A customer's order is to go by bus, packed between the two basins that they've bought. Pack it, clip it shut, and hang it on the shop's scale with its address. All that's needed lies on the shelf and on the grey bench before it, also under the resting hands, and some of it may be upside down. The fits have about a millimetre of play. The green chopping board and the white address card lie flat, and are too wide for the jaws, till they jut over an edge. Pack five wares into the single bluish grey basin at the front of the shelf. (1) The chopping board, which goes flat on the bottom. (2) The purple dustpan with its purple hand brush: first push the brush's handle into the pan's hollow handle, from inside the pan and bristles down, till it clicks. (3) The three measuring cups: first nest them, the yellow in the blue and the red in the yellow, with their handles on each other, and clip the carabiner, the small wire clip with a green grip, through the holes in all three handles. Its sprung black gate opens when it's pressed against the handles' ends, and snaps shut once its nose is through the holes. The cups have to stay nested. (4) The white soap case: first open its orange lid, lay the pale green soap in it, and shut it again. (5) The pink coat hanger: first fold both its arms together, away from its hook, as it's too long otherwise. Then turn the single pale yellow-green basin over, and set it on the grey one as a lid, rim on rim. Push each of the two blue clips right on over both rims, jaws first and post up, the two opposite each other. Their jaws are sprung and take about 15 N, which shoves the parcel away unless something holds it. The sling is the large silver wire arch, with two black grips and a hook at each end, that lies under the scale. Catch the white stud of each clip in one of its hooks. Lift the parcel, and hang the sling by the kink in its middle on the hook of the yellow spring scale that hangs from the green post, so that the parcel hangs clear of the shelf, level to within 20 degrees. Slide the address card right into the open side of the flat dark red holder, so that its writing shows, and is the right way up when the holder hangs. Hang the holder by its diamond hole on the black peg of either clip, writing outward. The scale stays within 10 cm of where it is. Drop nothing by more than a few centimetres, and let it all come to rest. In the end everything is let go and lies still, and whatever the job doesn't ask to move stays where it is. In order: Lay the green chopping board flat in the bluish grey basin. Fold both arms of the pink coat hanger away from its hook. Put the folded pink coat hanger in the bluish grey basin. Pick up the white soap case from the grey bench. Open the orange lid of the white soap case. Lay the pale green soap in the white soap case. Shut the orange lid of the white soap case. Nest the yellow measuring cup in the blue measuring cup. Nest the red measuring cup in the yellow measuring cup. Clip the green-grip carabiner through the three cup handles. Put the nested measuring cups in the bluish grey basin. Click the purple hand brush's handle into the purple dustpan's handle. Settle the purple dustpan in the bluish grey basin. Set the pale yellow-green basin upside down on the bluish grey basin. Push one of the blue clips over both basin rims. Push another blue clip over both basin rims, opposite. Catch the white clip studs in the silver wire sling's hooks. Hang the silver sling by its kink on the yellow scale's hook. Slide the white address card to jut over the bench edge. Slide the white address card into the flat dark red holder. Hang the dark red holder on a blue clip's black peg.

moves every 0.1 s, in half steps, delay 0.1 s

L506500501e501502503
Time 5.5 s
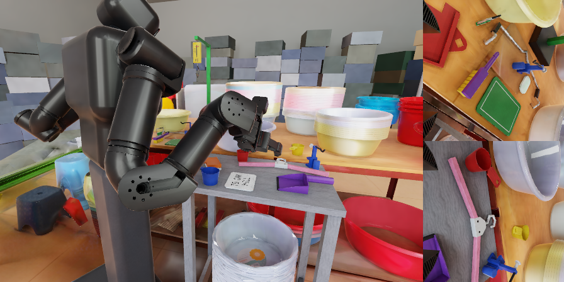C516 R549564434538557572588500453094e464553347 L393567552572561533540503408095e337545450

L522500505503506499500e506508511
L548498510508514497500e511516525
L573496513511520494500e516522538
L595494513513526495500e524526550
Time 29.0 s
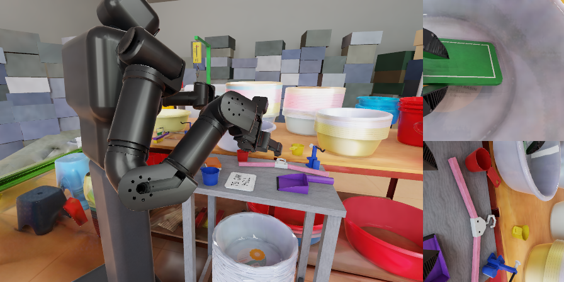C516 R549564434538557572588500453094e464553347 L540579532553585503436542436038e424519521

L498526499488500512506
L498528499488500512510
L497530501490500513508
L497532501490500513506
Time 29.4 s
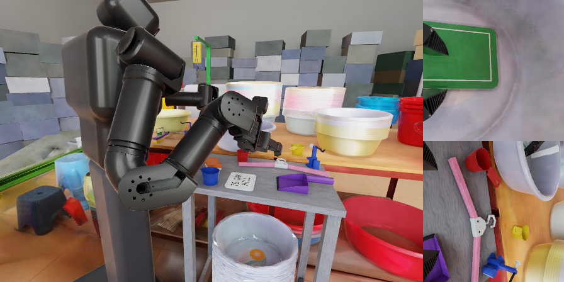C516 R549564434538557572588500453094e464553347 L540584531546589495433531433049e428517519

L491518496492500508500
L484508491
L485492489
L489482491e487486519
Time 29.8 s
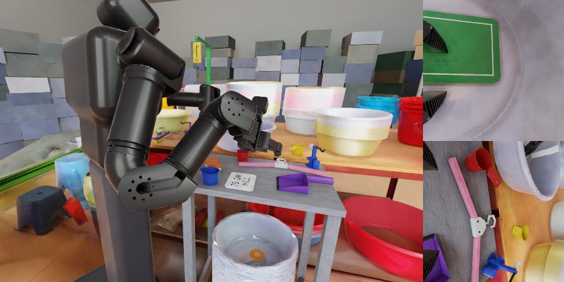C516 R549564434538557572588500453094e464553347 L539585530543590493432527432051e430516518

L493474495e490480517
L495472502
L493474497
L495484498
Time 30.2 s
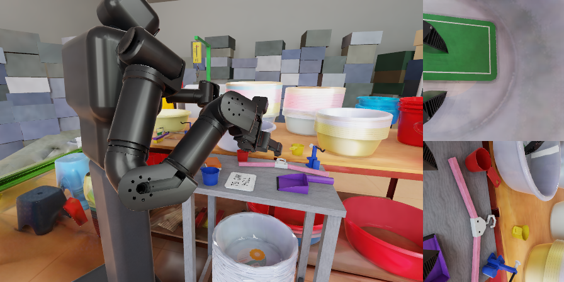C516 R549564434538557572588500453094e464553347 L538580529543590492432527432051e428514521

L495482498
L493478497
L495472496
L495470496
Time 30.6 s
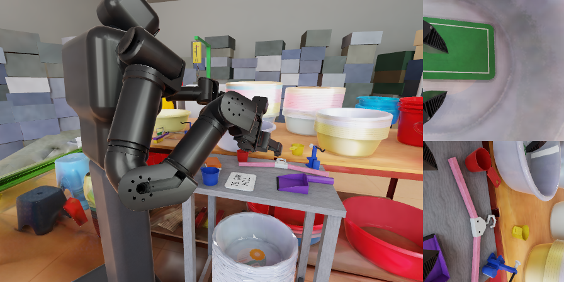C516 R549564434538557572588500453094e464553347 L537576528543590492432527432051e427512522

L493470497
L496482500
L498494499
hold
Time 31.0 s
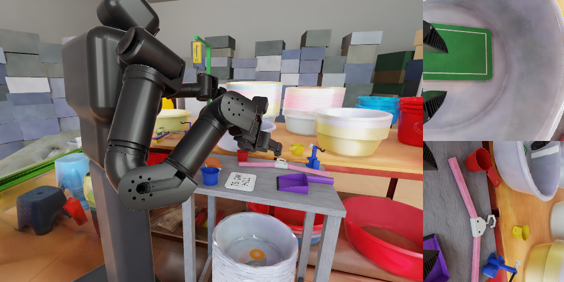C516 R549564434538557572588500453094e467552346 L537572528543590493432527432051e427510523

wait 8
R529510500490488502500
R555520500481476505500
R546514499486484502500
R545508507482488507484
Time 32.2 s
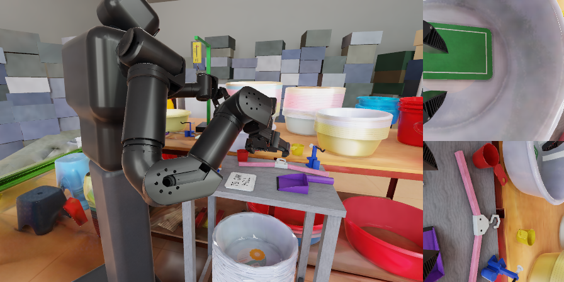C516 R556566434530564571593498463094e482548345 L536571528543590492432527432051e427510523

R554506517473482512484
R563498535473486508474
R553504548474492510481
R540504548478494510489
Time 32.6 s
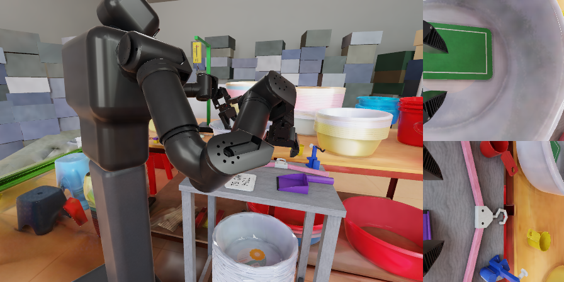C516 R566568440517579559596500472069e506539350 L536571528543590492432526432051e427510523

R537504549480496506494
R531512558480498506500
R535512564480500506500
R525508544488500503500
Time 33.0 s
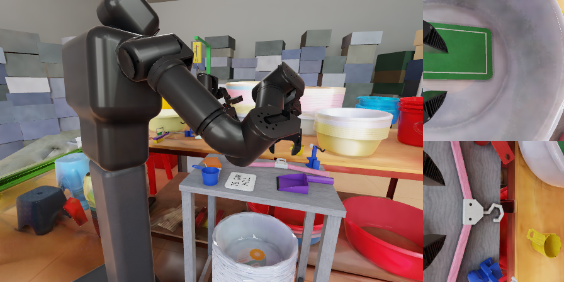C516 R572571452511588547597502474063e523529363 L536571528543590492432526432051e427510523

R530504537487504501500
R525514553482502505500
R534510557481502503500
R522508545488502503500
